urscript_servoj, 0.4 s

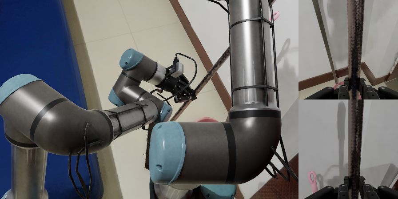R joints 72 -97 73 -49 -143 -72, 311 -436 908, -42 -70 -58, -87 49 4, 21. L joints 35 -64 107 -166 -129 -135, 358 -320 506, -27 -71 -65, -93 36 -2, 22. Camera -196 37 1458, 52 -17 -84, -31 -95 0
servoj([1.2538, -1.6997, 1.2765, -0.8578, -2.4937, -1.2549]) # right
rq_move(193) # right
servoj([0.6166, -1.1227, 1.8654, -2.8986, -2.2487, -2.3581]) # left
rq_move(192) # left

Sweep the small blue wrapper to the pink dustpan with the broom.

servoj([1.2518, -1.6799, 1.2563, -0.8528, -2.4814, -1.2429]) # right
rq_move(255) # right
servoj([0.6312, -1.1136, 1.8412, -2.8509, -2.2532, -2.3257]) # left
rq_move(255) # left
